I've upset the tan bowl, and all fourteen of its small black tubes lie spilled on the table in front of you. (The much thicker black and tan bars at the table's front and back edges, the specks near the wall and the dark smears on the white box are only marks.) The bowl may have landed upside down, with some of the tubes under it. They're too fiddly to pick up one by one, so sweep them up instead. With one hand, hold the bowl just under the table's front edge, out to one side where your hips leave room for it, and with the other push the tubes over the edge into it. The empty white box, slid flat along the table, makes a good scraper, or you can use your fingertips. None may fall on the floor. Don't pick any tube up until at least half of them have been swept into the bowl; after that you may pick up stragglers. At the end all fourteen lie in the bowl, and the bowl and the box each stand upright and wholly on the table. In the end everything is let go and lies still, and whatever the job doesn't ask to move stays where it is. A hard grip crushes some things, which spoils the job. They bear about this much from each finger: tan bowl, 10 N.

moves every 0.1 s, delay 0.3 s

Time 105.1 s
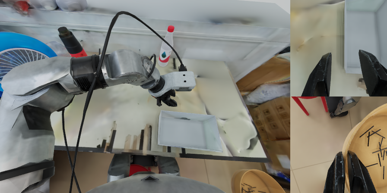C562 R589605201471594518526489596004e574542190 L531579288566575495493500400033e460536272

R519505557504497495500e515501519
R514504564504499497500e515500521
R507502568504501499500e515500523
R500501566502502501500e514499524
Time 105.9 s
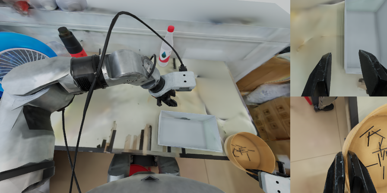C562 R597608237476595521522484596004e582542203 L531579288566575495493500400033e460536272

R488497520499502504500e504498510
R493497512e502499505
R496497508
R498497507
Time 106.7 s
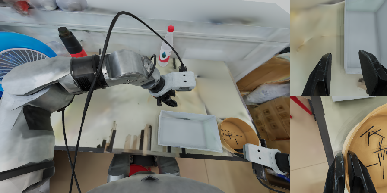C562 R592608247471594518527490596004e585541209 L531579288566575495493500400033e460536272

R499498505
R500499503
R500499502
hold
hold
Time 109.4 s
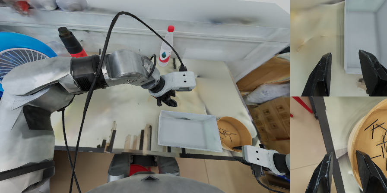C562 R594607246472595516527491596030e585541209 L531579288566575495493500400033e460536272

R498494508503500501500
R499498504
R499498503
R500498502
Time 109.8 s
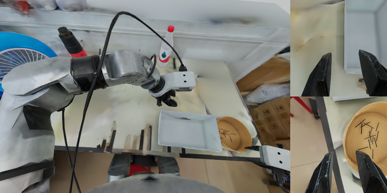C562 R595599246471594518526490596030e584535208 L531579288566575495493500400033e460536272

R500499502
hold
hold
hold
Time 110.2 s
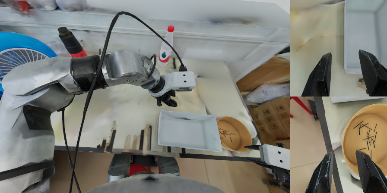C562 R595599247471594519526489596030e584535208 L531579288566575495493500400033e460536272

hold
hold
hold
hold
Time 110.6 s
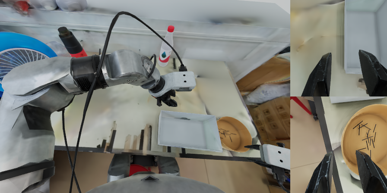C562 R595599247471594519526489596030e585535208 L531579288566575495493500400033e460536272

hold
hold
hold
hold
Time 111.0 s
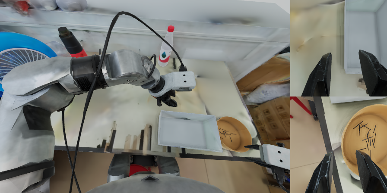C562 R595599247471594519526489596030e585535208 L531579288566575495493500400033e460536272

hold
hold
hold
hold
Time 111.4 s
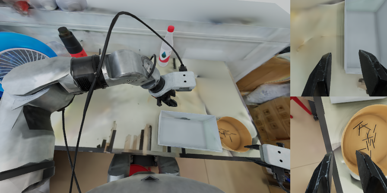C562 R595599247471594519526489596030e585535208 L531579288566575495493500400033e460536272

done
